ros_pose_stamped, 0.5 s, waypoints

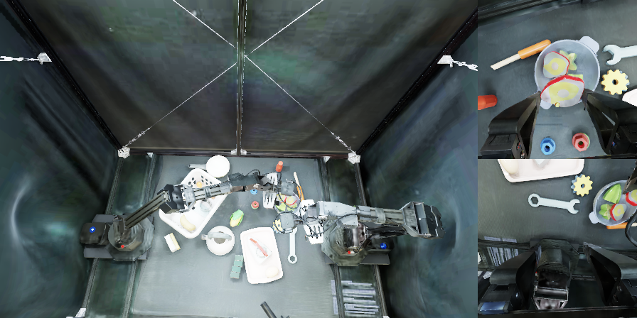R 7 -262 227, -2 0 -100, 99 12 -2, 60. L 175 -189 96, 0 -59 -81, -98 14 -11, 52. Camera -228 1 1248, 45 0 -89, 2 -100 1
right_pose: {position: {x: 0.0071, y: -0.2616, z: 0.2266}, orientation: {x: -0.664, y: -0.748, z: 0.006, w: 0.010}}
right_gripper: {position: 0.0601}
left_pose: {position: {x: 0.1755, y: -0.1893, z: 0.0959}, orientation: {x: 0.609, y: -0.729, z: 0.241, w: 0.198}}
left_gripper: {position: 0.0515}

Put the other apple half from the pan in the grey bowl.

right_pose: {position: {x: 0.0072, y: -0.2607, z: 0.2282}, orientation: {x: -0.664, y: -0.748, z: 0.004, w: 0.010}}
right_gripper: {position: 0.0612}
left_pose: {position: {x: 0.1727, y: -0.2027, z: 0.0944}, orientation: {x: 0.608, y: -0.727, z: 0.248, w: 0.201}}
left_gripper: {position: 0.0453}
